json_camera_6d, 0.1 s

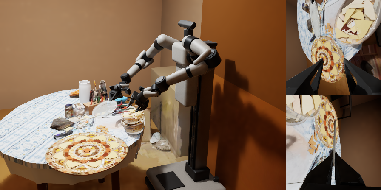R -207 34 1929, -34 65 -68, -34 -76 -55, 3. L -60 76 1727, -57 62 54, 81 51 29, 52. Camera 870, 0 -94 -34
{"right": {"position": [-0.207, 0.034, 1.929], "rotation": [0.876, -0.042, -0.481, -0.340, -0.761, -0.553], "gripper": 0.003}, "left": {"position": [-0.060, 0.076, 1.727], "rotation": [0.095, -0.604, 0.791, 0.813, 0.506, 0.289], "gripper": 0.052}}

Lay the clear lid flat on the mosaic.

{"right": {"position": [-0.206, 0.040, 1.900], "rotation": [0.894, -0.074, -0.443, -0.331, -0.775, -0.539], "gripper": 0.000}, "left": {"position": [-0.073, 0.081, 1.727], "rotation": [0.159, -0.615, 0.772, 0.771, 0.566, 0.292], "gripper": 0.047}}
